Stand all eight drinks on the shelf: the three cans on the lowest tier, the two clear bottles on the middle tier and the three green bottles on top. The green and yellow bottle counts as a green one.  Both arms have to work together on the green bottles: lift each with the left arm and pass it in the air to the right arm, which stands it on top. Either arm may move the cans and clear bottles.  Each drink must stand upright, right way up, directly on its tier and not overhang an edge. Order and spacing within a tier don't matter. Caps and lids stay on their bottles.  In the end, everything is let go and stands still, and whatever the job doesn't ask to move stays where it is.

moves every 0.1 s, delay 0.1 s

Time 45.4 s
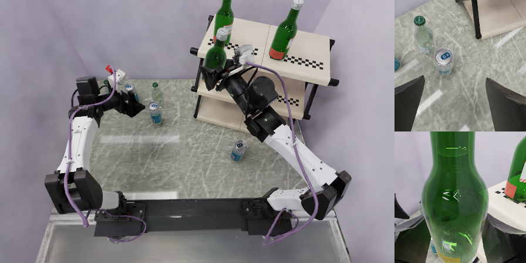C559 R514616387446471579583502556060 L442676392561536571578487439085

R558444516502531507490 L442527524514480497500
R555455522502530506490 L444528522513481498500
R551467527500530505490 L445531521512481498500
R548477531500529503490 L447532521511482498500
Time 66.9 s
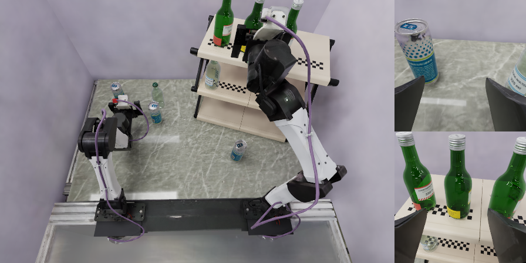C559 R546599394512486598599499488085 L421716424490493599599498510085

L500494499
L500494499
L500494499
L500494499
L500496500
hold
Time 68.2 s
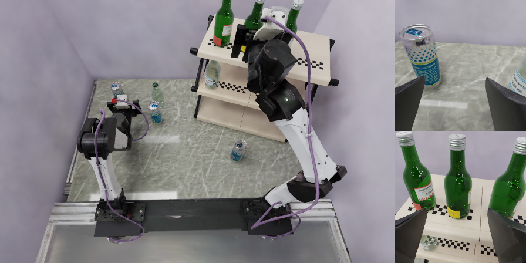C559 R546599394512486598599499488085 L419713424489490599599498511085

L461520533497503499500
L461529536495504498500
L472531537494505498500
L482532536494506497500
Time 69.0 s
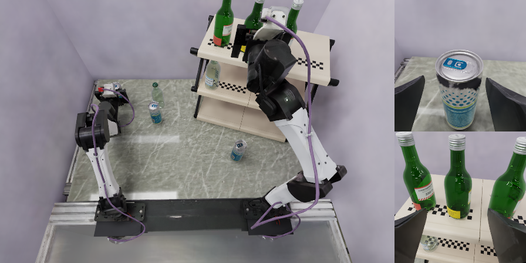C559 R546599394512486598599499488085 L400715443488486598599500512085

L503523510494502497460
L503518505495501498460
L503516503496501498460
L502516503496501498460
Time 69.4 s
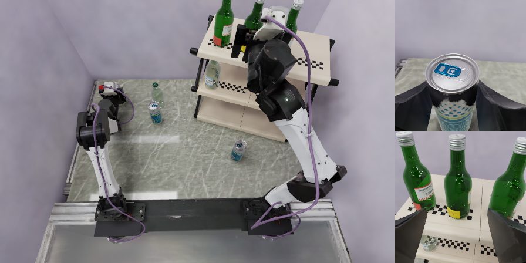C559 R546599394512486598599499488085 L401716445489487599599499511052

L501516502496501498460
L502516503496501498460
L502516503496501498490
L502516503496501498490
L502511505498502498490
L503508507500503498490
L502487508504503499490
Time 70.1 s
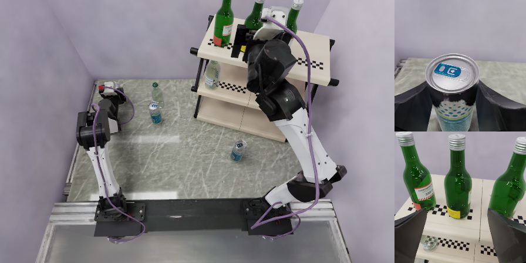C559 R546599394512486598599499488085 L401716445489487599599499511052

L502468508507503500490
L506455505507502500490
L509444503508502500490
L520435494507502500490
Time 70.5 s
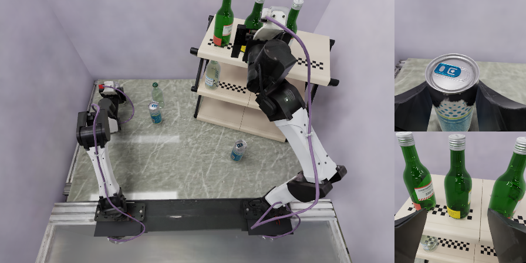C559 R546599394512486598599499488085 L400716446489488599599499511052

L530426486508502500490
L545418479510503500490
L554416476511504500490
L556419474510504500490
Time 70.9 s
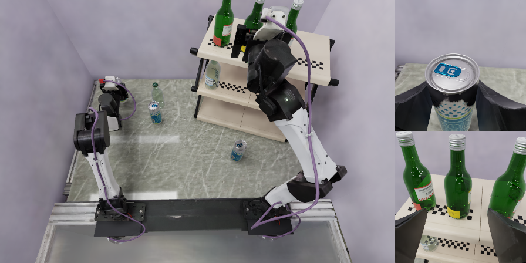C559 R546599394512486598599499488085 L406706443490490599600499510052

L552425472509503499490
L550431470508502499490
L549435468507501499490
L551443466506502499490
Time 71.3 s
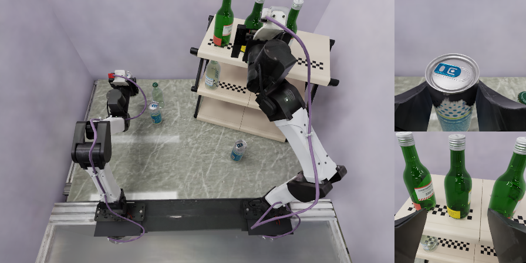C559 R546599394512486598599499488085 L427685435497485599600498503052

L553448464505502499490
L556457464505503499490
L558465464505503499490
L560474464506504498490
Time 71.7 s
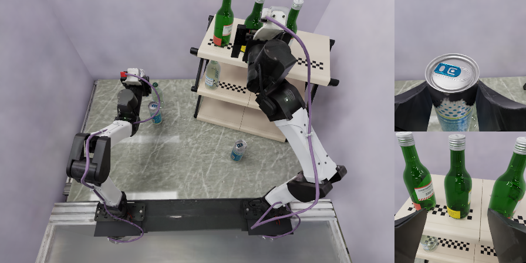C559 R546599394512486598599499488085 L446674425503484599600497497052

L560480465506504497490
L559494468506504497490
L558502471506504496490
L556508473506504496490
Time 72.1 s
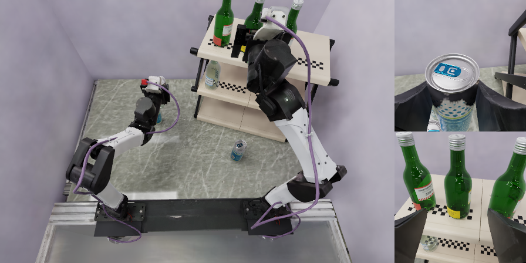C559 R546599394512486598599499488085 L468675414511486598599498488052

L556513477507504495490
L557519480507504495490
L557522481507504494490
L557516484508504493490
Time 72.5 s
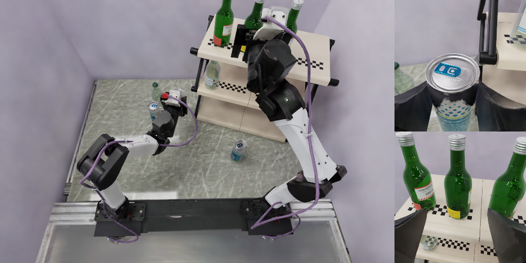C559 R546599394512486598599499488085 L488685406519487597598499481052

L556508487510504491490
L551502491511504490490
L547496495512503488490
L538490499512503488490
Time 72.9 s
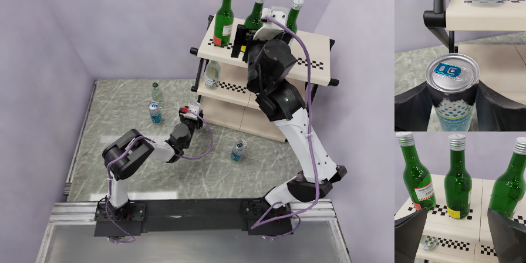C559 R546599394512486598599499488085 L506700401526488596597500474052

L531488503511502489490
L522480518512502489490
L517474530513502490490
L516473541514502491490
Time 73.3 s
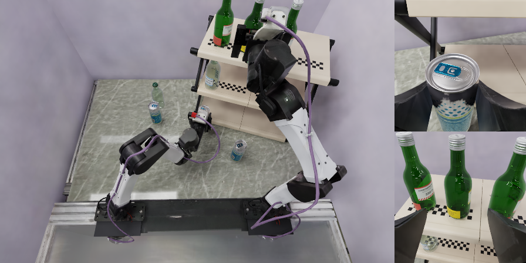C559 R546599394512486598599499488085 L514704401527484595596498472052

L515477546513502493490
L513483544511502494490
L514489537509503496490
L515496528506504498490
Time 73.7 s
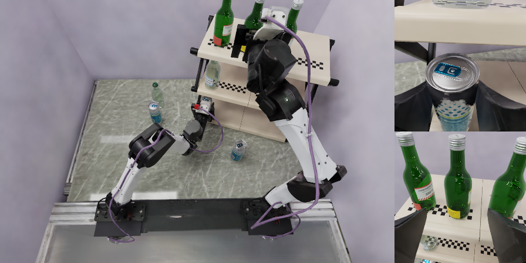C559 R546599394512486598599499488085 L518703416524476594596496474052

L515502522504504499490
L512510516502504501490
L509516511500504502490
L507513509498503502490
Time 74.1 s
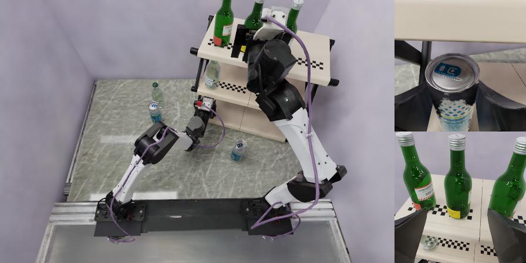C559 R546599394512486598599499488085 L521707422525476594596497473052

L506509509495503502490
L506507511492503502490
L507505512489503503490
L506506512488503503490
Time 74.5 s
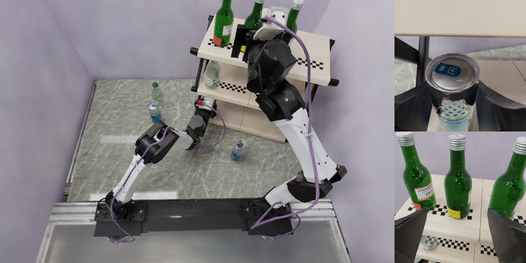C559 R546599394512486598599499488085 L522708424526478594596497473052

L505506510487503504490
L503509506490502504490
L500512502492501504490
L499512501494500503490
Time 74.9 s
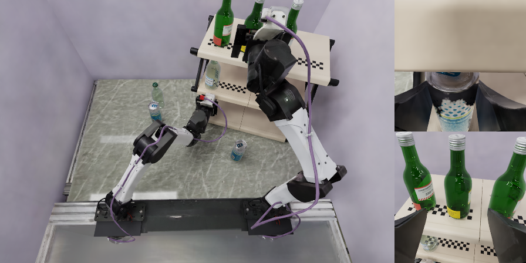C559 R546599394512486598599499488085 L523709426527486595596498472052

L499512500494500503490
L500511500494501503490
L500511500494501503490
L500511500494501503490
L500511500494501503490
L500511500494501503490
L500511500494501503490
L500511500495501503490
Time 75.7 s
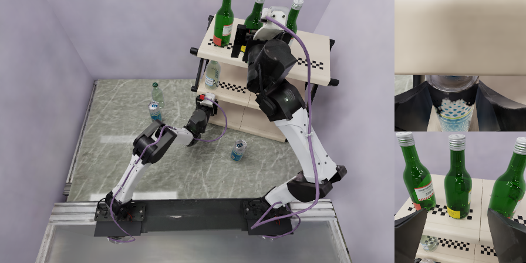C559 R546599394512486598599499488085 L523709426527486595596498472052

L500511500495501503490
L500511500496500503490
L500511500497500503490
L500511500497500503490
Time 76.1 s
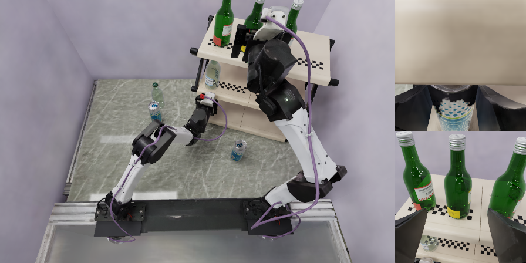C559 R546599394512486598599499488085 L523709426527488596596498472052

L500511500497500503490
L500511500497500503525
L500511500497500503525
L500511500497501503524
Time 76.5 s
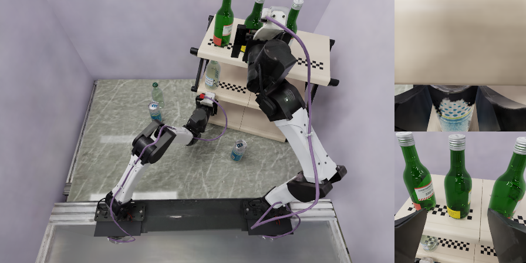C559 R546599394512486598599499488085 L522710426527490596596498472063

L501504500
hold
L500497501502500498500
L500495501503500498500
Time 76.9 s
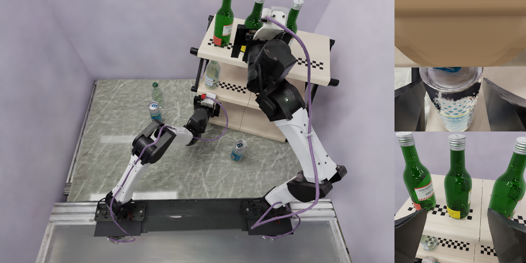C559 R546599394512486598599499488085 L522713426528494596596501472076

L500495501503500497500
L500495501503500497500
L499497494503500498500
L498499488503500498500
L494499478503500498500
L493493471503501498500
L490481463505500496500
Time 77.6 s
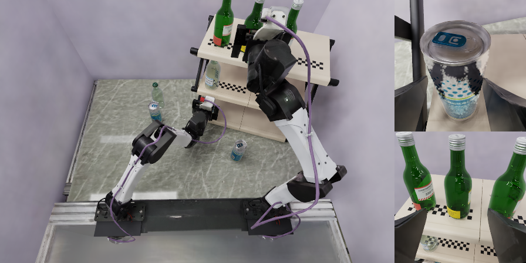C559 R546599394512486598599499488085 L520719423528499596596503472076

L492468458507500494500
L489461459509499493500
L485463463509498493500
L467469471507495493505
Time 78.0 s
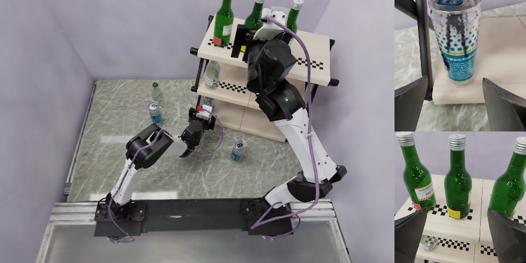C559 R546599394512486598599499488085 L516720411529502596596505471076

L451474476505493493505
L439478478503492494500
L435478481502491493500
L432479484503493493500
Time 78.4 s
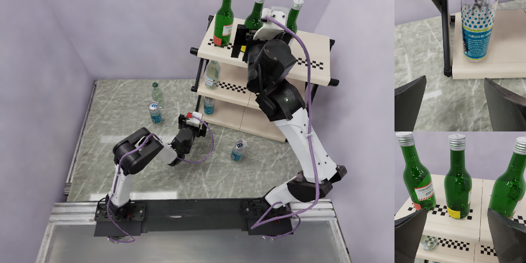C559 R546599394512486598599499488085 L502717399526504597596505474081

L434483484503496493500
L436487484504498494500
L439488484505500494500
L443487485506502494500
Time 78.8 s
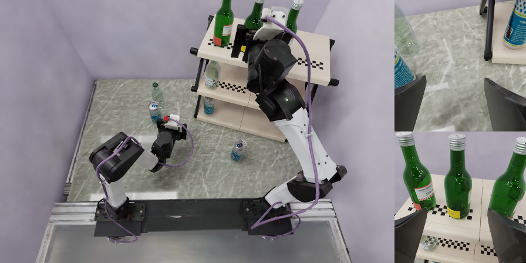C559 R546599394512486598599499488085 L481716394518507598598503482081

L445486485506503494500
L453485488507503494500
L460484490507504495500
L471486495507505496500
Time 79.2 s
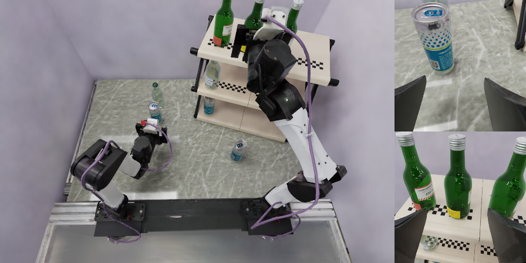C559 R546599394512486598599499488085 L457718388513508599599501486081

L477488498506505497500
L492486511507505497500
L503485521508505497500
L510485523508505497500
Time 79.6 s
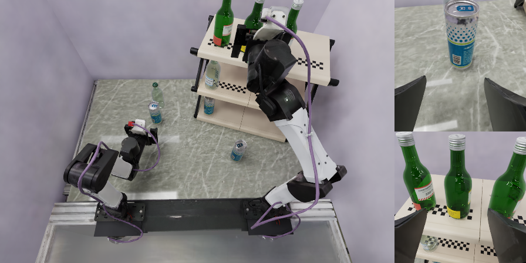C559 R546599394512486598599499488085 L448718388514508599599499486081

L510487523508504498500
L505486514508502499500
L501483508508500499500
L500483506508500499500
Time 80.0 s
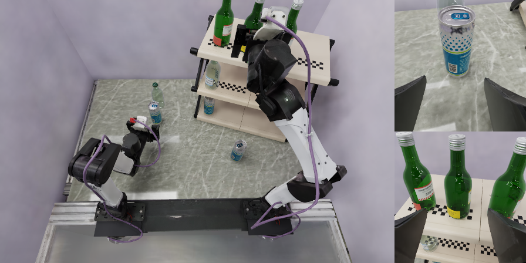C559 R546599394512486598599499488085 L450718392517507598599498483081

L500483506508500499500
L500483506508500499500
L500483506508500499500
L500483506508500499500
L501483506508500499500
L501484506508500499500
L501485505507500499500
L501487505506500500500
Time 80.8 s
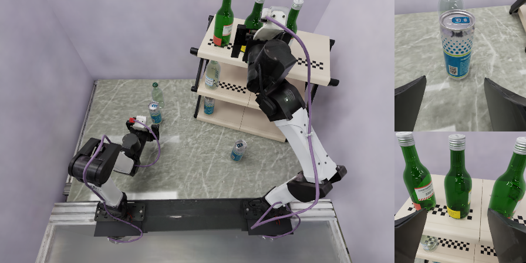C559 R546599394512486598599499488085 L450716393517505598599498484081

L501489505505500500500
L501489504505500500500
L501489504505500500500
L501489504505500500500
L501489504505500500500
L501489504505501500500
L501489504505501500500
L501491504504500500500
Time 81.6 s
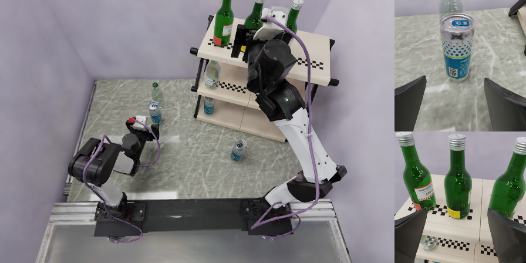C559 R546599394512486598599499488085 L450715393517504599599498484081

L501493503504500500500
L500494503503500500500
L501495503
L501497502
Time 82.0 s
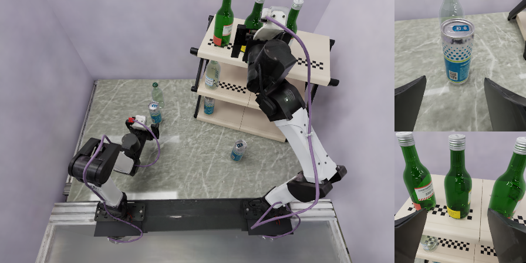C559 R546599394512486598599499488085 L450714393516502599599498484081

L501497502
L501497502
L501497502
L501497502
L501497502
L501498502
L501499502
hold
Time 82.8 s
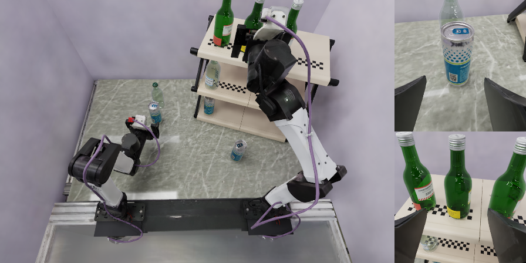C559 R546599394512486598599499488085 L450713393516500599599498484081

hold
L500502501
L500502501
L500502501
L500502501
L500502501
L500502500
L500502500
L501502506
L502502512501500501500
L504507525
L505514534
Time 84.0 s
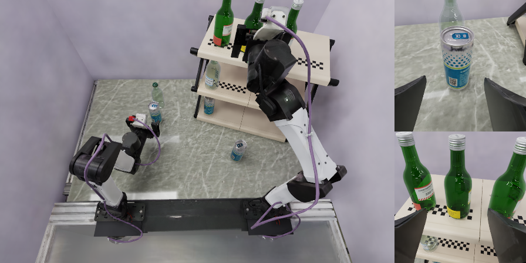C559 R546599394512486598599499488085 L450713395516499599599498484081

L506517538499501501500
L506516537
L506513532498501501500
L506514528497501502500
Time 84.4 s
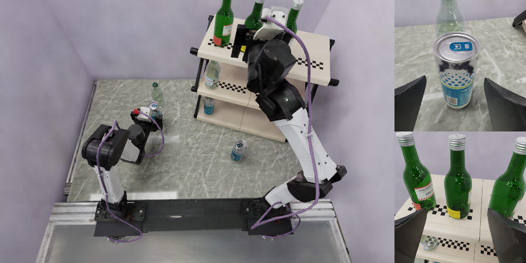C559 R546599394512486598599499488085 L452717407516500599599498484081

L504514520497501502500
L502516513496501502500
L500513505496500501460
L499508500497499500460
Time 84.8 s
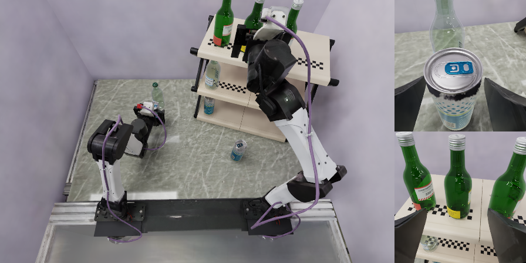C559 R546599394512486598599499488085 L454718415517498598598499483076

L499505499498499500460
L499504499498499500460
L499504499498499500460
L499504499498499500460
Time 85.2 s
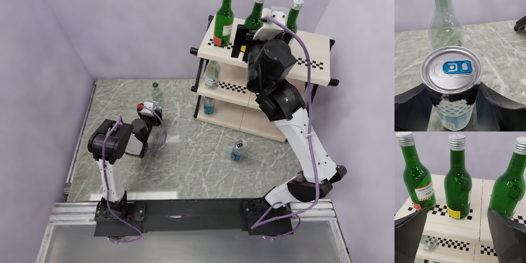C559 R546599394512486598599499488085 L454718415518498598598499482052

L499504499
L499504499
L499501501500500500490
L500497503501500500490
L500480505505500499490
L501464506508501498490
L504453505508501498490
L507443503509501498490
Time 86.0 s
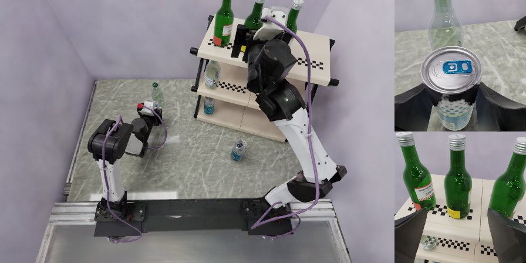C559 R546599394512486598599499488085 L454718415518500598598499482052

L519439499511500497490
L530440496512500496490
L550450490511501496490
L563458485509502496490
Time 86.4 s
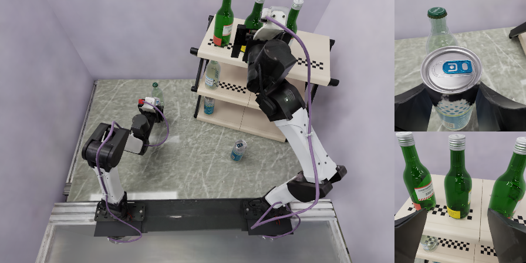C559 R546599394512486598599499488085 L459710414518499598598499482052

L569465483508501495490
L569468483508500495490
L567466485509499494490
L565469486510498494490
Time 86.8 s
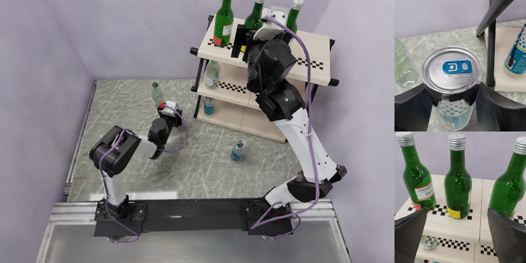C559 R546599394512486598599499488085 L483708407525498597597499475052

L565476485508497494490
L565481482506497495490
L565481481505497495490
L565478481505497495490
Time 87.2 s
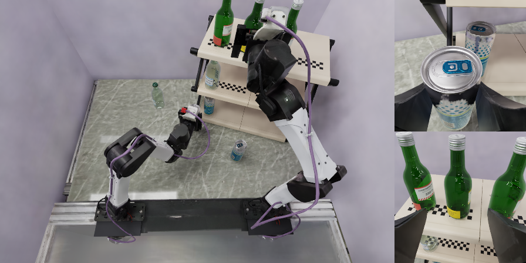C559 R546599394512486598599499488085 L504706402528495596596498472052

L560479484504497495490
L555482486503497496490
L546486491503497497490
L539487496503497497490
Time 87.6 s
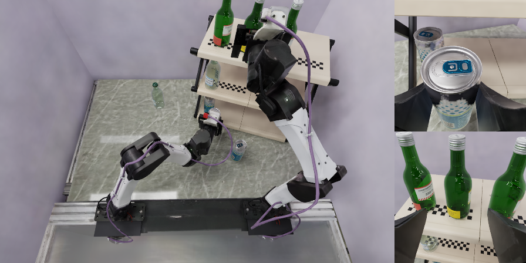C559 R546599394512486598599499488085 L528703395529492595595497470052

L528486511505498496490
L520483524507499495490
L515481537509500494490
L513480545511500494490
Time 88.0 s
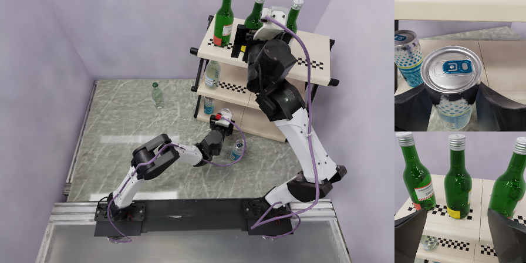C559 R546599394512486598599499488085 L538703396528491595596497471052

L510483545510501494490
L511485539509502495490
L511491528507503497490
L514495521505504498490
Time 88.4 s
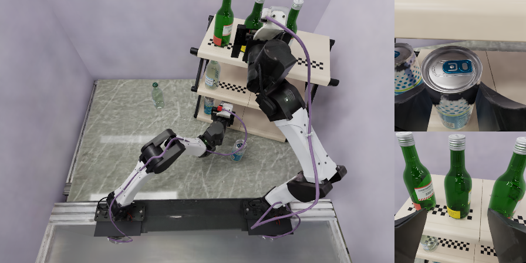C559 R546599394512486598599499488085 L539705409525487596597497474052

L512503513503504500490
L508509509502503501490
L505508508499503501490
L504503508496502501490
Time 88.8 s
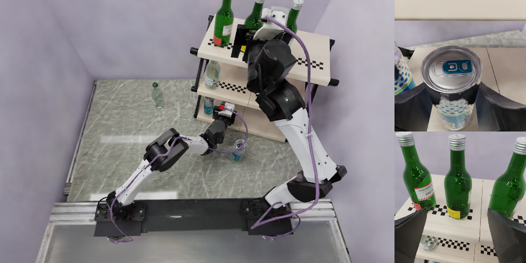C559 R546599394512486598599499488085 L542710414527488596596499473052

L504498510493502501490
L504495511490502501490
L503495511490502501490
L502495509490502501490
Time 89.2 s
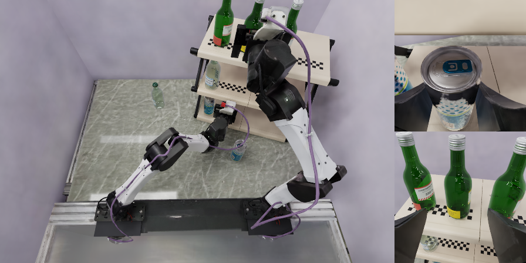C559 R546599394512486598599499488085 L543711416527492596596500473052

L500499504493502502490
L499502500495501502490
L499502499497501502490
L499502499497501502490
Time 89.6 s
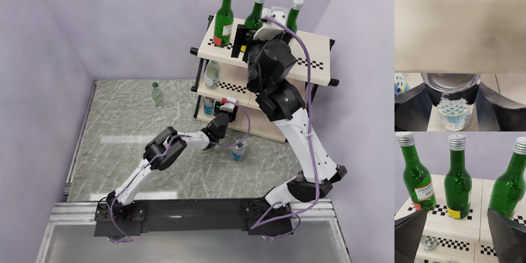C559 R546599394512486598599499488085 L543711418527497596596499473052

L499502499497501502490
L499501499497501502490
L499501499497501502490
L499501499497501502490
L499501499497501502490
L499501499497501502490
L499502499497501502490
L499502499
L499502499
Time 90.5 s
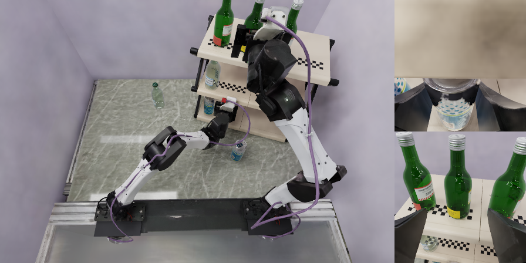C559 R546599394512486598599499488085 L543711418527499596596499473052

hold
hold
hold
R503497497501500501500 L499501500500500501525
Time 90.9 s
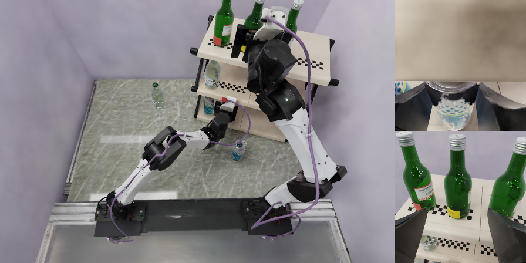C559 R546599394512486598599499488085 L543711417527500596596499473052

R506494494501499503500 L499501500500500501525
R512493489499498503500 L499501500500500501524
R518492483498496503500 L500497500
R524493477495494503500 L498494494502500498500
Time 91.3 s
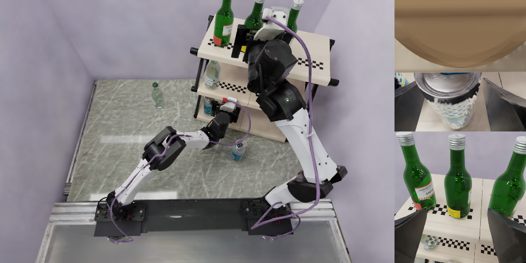C559 R547599393511487598599499488085 L543714417527503596596502473076

R529494472492493503500 L496493488502500497500
R528498471490492502500 L493491477503500497500
R523504473488491501500 L491487469503500496500
R516514479486490499500 L490481462505500495500
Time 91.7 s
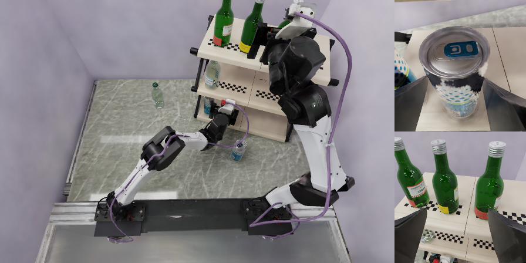C559 R557595386508490599600503492085 L540717414527507596596504472076

R511519485485490498500 L492472457506499492500
R507520489486491498500 L490466463508498491500
R503519492487492498500 L486464472508497490500
R499520495489493498500 L470468489508496490509
